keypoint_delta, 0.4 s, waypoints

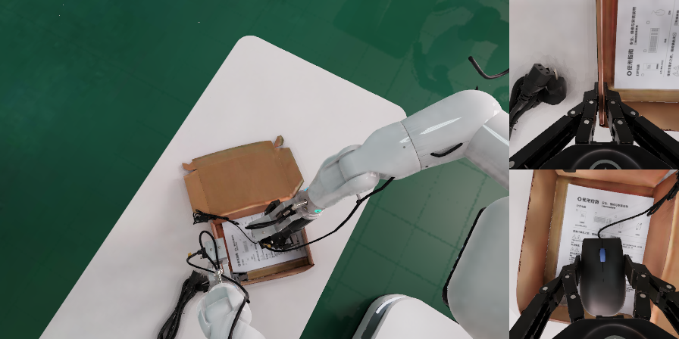R 38 1117 161, -33 93 -15, -41 0 91, 57. L -78 1156 57, -6 98 20, 97 0 26, 6. Camera 1191, 0 96 29, 100 0 0

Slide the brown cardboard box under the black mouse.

R495522496484500538517500463 L502499504493500499506500503
